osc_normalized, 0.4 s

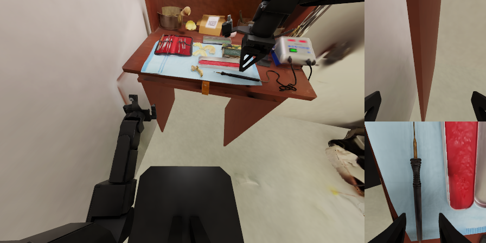R 566 -185 48, 3 1 -100, 95 -30 2, 37. L 559 222 -171, 94 -2 -34, -3 -100 -1, 100. Base. Camera 217 27 254, 50 -1 -87, 0 -100 1

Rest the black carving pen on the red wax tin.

[0.000, -0.007, -0.088, -0.001, 0.007, -0.005, 0.28, 0.000, 0.000, 0.000, 0.000, 0.000, 0.000, -0.99, 0.000, 0.000, 0.000]
